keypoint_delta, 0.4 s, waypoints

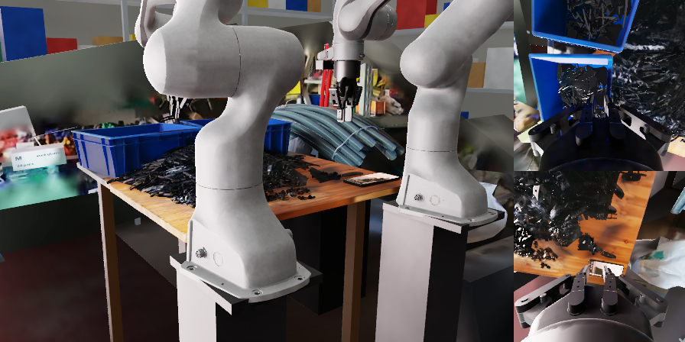R 258 144 1346, 0 100 -1, 72 1 70, 30. L -256 147 1476, -18 96 20, 67 26 -70, 18. Camera 337, 0 23 97, 100 0 0

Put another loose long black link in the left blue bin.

R500500500503500503497500497 L429538550484494513509503488
